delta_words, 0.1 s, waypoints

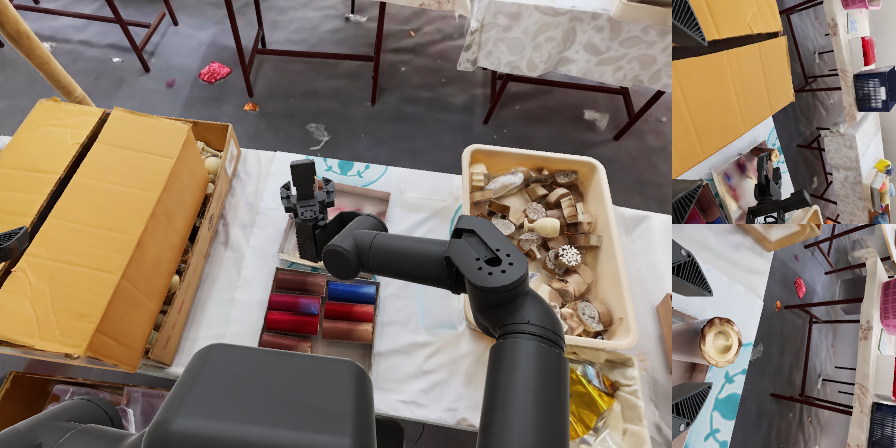R -64 806 514, -11 56 82, 99 -1 14, 77. L -443 478 262, 46 58 67, 83 -1 -56, 108. Camera 923, 0 89 45, 100 0 0

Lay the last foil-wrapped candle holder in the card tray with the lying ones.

R left 2 down 35 away 18 tipaway 0 open 1
